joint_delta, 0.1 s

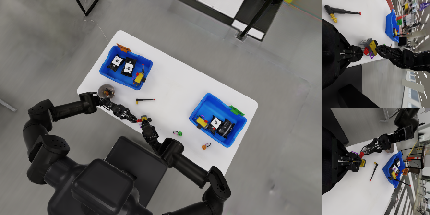R joints 121 -135 -80 -124 -68 24 -28, 311 61 92, 35 62 -70, 87 -50 -1, 0. L joints -14 57 -52 -88 23 -18 -49, 289 124 41, -1 -87 -49, -100 0 1, 0. Camera 292 -82 1152, 15 9 -98, 52 -85 0

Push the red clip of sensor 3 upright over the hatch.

R500499502504497505500500 L496509501477506522504500
